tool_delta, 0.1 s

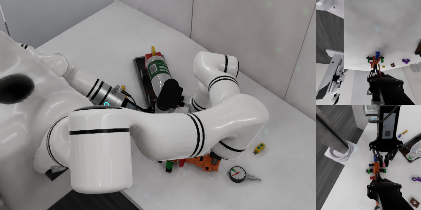R 70 954 673, -16 98 5, 30 0 95, 8. L 16 911 701, 83 50 -27, 31 0 95, 7. Camera 1012, 0 75 66, 100 0 0

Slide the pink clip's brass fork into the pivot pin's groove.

R500500500500500500492 L501501501500500500493
